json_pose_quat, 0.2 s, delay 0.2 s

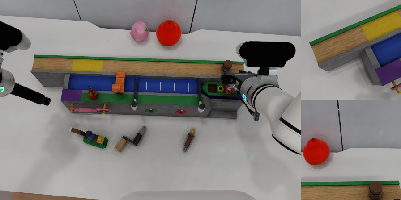R 447 -158 164, 65 4 -76, 6 -100 1, 35. L 346 336 171, 21 -8 -98, -35 -94 0, 41. Camera 112 40 771, 38 2 -93, 6 -100 0
{"right": {"position": [0.447, -0.158, 0.164], "rotation": [0.009, -0.938, -0.031, -0.346], "gripper": 0.035}, "left": {"position": [0.346, 0.336, 0.171], "rotation": [0.019, 0.978, -0.177, 0.109], "gripper": 0.041}}

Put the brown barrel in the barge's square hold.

{"right": {"position": [0.480, -0.153, 0.150], "rotation": [0.011, -0.937, -0.030, -0.347], "gripper": 0.036}, "left": {"gripper": 0.040}}
